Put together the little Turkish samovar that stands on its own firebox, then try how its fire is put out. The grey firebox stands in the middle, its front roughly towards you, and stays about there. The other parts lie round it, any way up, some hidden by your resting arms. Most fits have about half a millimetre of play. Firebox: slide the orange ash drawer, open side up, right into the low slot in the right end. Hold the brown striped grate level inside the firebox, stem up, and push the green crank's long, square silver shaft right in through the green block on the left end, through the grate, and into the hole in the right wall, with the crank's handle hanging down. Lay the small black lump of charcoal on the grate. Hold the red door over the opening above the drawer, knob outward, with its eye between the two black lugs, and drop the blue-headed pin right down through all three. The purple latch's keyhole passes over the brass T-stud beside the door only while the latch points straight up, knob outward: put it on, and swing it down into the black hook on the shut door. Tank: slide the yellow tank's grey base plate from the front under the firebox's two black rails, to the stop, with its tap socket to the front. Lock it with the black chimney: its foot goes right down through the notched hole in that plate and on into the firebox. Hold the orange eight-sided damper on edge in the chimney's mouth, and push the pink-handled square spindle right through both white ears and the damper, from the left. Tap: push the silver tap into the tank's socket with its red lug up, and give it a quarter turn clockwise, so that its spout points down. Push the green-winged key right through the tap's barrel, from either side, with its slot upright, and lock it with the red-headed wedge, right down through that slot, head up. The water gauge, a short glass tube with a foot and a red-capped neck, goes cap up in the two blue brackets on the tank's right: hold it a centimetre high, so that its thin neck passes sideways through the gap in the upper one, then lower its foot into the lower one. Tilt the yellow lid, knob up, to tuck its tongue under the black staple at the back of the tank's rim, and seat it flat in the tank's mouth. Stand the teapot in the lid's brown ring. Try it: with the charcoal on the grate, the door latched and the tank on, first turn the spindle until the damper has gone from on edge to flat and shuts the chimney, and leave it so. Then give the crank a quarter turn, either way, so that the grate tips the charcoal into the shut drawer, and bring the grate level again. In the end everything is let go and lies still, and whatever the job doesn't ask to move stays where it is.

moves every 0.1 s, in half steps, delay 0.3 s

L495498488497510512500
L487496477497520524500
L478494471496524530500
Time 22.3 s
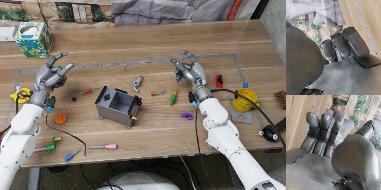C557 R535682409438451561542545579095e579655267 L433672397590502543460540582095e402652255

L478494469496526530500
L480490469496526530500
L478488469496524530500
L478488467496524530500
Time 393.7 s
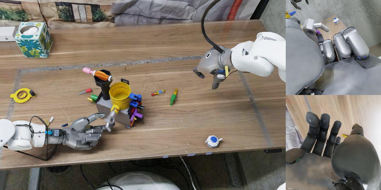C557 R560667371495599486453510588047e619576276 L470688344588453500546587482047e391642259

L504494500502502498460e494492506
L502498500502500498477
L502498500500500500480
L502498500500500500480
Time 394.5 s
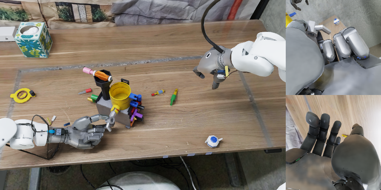C557 R560667371495599486453510588047e619576276 L472687344588453500546587483024e391641259

hold
L502498500505500512490
L502498500512500527490
L500498500516500533490
L500498500516500533490
L502498500514500533490
L502498500514500533490
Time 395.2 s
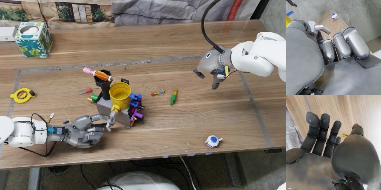C557 R560667371495599486453510588047e619576276 L472687344594467497533594488024e389640257

L502498500516500533490
L502498500516500533490e484484493
L502498500509500519490e488486497
L502498500504502506490
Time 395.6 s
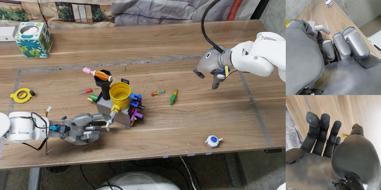C557 R560667371495599486453510588047e619576276 L472687344599490495510600497024e386638254

hold
hold
hold
hold
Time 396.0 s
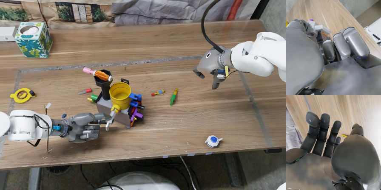C557 R560667371495599486453510588047e619576276 L472687344600499495501600501024e384636254

L500500500500500500530
L500500500500500500530
L500500500500500500521
hold
hold
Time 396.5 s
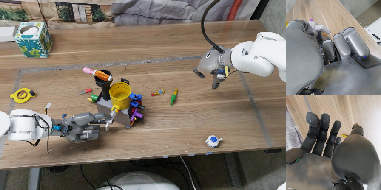C557 R560667371495599486453510588047e619576276 L472686344600499494501600502045e384636254

hold
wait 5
R482480507500486502483 L476500495
R463462514502472504483 L455500489
R448468525504464504493 L440502490504502502500
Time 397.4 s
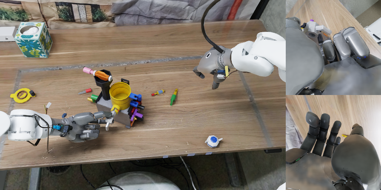C557 R560667371495599486453510588047e619575277 L472687344600499495501600502047e384635253

R444488529504464504500 L444502492506506504500
R446522523502468504500 L456498495511514509500
R451546519500470502500 L464496498517520511500
R463544508498478502500e469488548 L480492501515518509500
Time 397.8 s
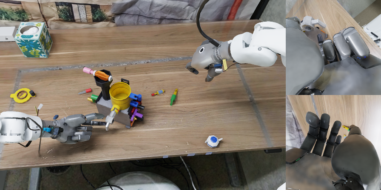C557 R551662374494599486437507577032e617572281 L464687342600500492501600503047e381632251

R470552506498480502500 L484490503513518509500
R473562508500480500500 L480490503515520509500
R474570506500480500500 L476488504515518509500
R474574504498480502500 L476488502515518509500
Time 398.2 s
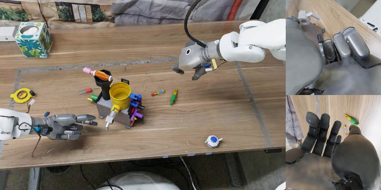C557 R542668378494599487423503564032e611569292 L457687341598508481494599513047e378626252

R480576505498482502500 L476486504515520509500
R484576503498484500500 L476486506515520509500
R488578499498484502500 L474486506515518509500
R492580501498484502500 L472486506515520511500
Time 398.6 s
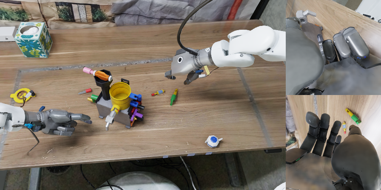C557 R536681381494599488414501551032e604573301 L451685342593519468490596526047e375621254

R498580500498486500500 L472486506515518511500e498492504
R500580502498490500500e475554522 L469482510517520511500e498492502
R502580504498492500500e475558520 L467480512519522509500
R502564502 L473482510516518507500
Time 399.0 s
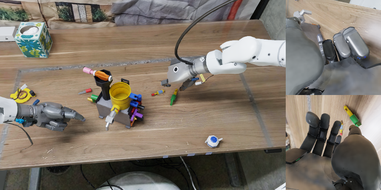C557 R534695382494599487409500541032e598580308 L445683343586530458487592538047e374617256

R500536496 L467482510515520511500
R500512496 L459480511519526513500
L453474517523528513500e498492504
L453474517523528515500e500498502
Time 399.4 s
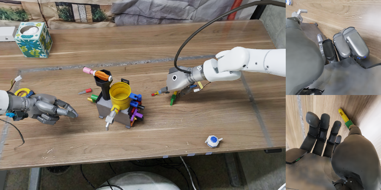C557 R534706383495599486407500538032e594587311 L440680344576541450487585550047e373615256

L457472517525526514500
L459472517525528514500
L453474517523528513500
L455474517523528513500
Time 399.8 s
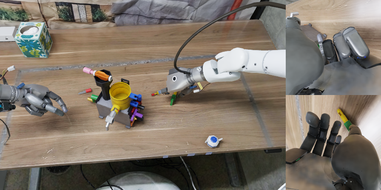C557 R534706383495599486407500538032e594588311 L430676347560557444491574566047e373612258

L455476515523528515500e503506508
L459476513521526515500e505510508
L479480513516516507500
L481486509514514505500
